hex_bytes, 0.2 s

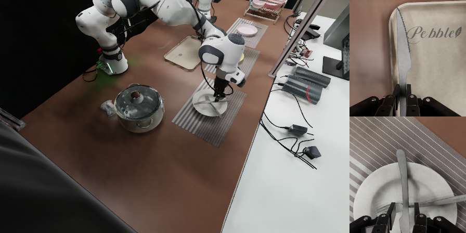R 243 680 576, 0 100 0, 8 0 -100, 32. L 215 715 1256, 0 100 0, -60 0 -80, 14. Camera 762, 0 84 55, 100 0 0

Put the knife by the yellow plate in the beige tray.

8037FE807800800800A217FC7FE80A800800800FFF
